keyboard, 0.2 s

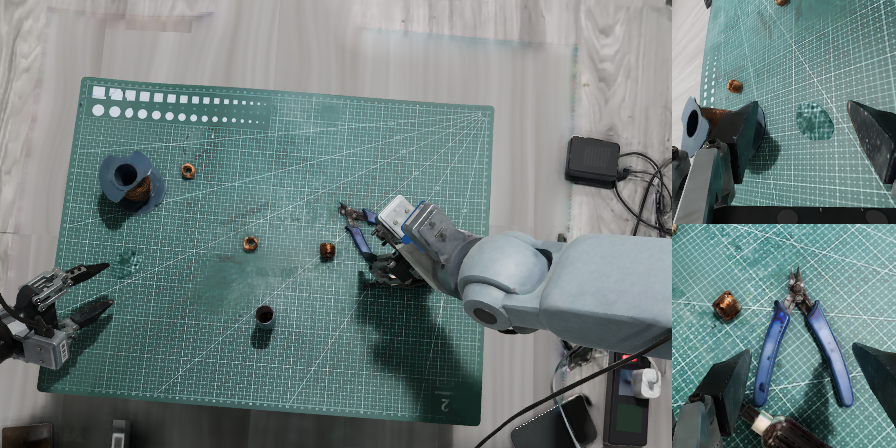R 64 1203 229, -38 87 33, 65 0 76, 68. L -304 1191 160, 69 54 48, -4 69 -72, 58. Camera 1257, 0 98 20, 100 0 0

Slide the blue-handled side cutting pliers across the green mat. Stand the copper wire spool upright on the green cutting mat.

L> a6 r1 w15 k6 q4 l6 z4
